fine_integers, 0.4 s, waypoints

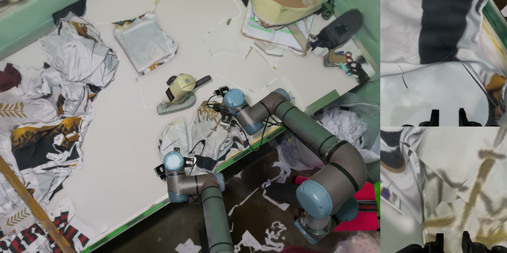R 608 -125 52, 0 0 -100, 73 68 0, 25. L 527 199 38, 1 -1 -100, -83 56 -1, 26. Camera 466 179 1518, 12 -8 -99, -53 -85 1
60814,-12502,5158,12593,28759,12,2526,52658,19896,3835,-14794,27701,-144,2585

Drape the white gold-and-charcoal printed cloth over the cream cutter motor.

60752,-12551,5031,12604,28804,-47,1,52352,20201,4424,-14728,27801,22,0
